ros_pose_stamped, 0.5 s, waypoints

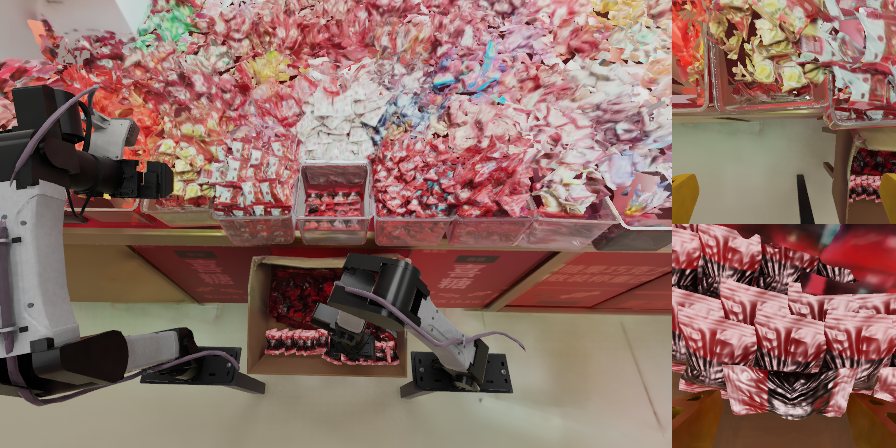R 59 -64 -159, -18 0 -98, -3 -100 0, 63. L 276 343 328, 51 2 -86, -1 -100 -2, 94. Camera -92 -38 835, 49 2 -87, 2 -100 -1
right_pose: {position: {x: 0.0591, y: -0.0638, z: -0.1593}, orientation: {x: -0.996, y: 0.014, z: 0.089, w: 0.001}}
right_gripper: {position: 0.0626}
left_pose: {position: {x: 0.2755, y: 0.3434, z: 0.3279}, orientation: {x: -0.965, y: 0.006, z: -0.262, w: 0.009}}
left_gripper: {position: 0.0940}

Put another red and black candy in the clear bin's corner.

right_pose: {position: {x: 0.0570, y: -0.0698, z: -0.1683}, orientation: {x: -0.996, y: 0.012, z: 0.093, w: -0.008}}
right_gripper: {position: 0.0638}
left_pose: {position: {x: 0.2755, y: 0.3433, z: 0.3281}, orientation: {x: -0.965, y: 0.006, z: -0.263, w: 0.009}}
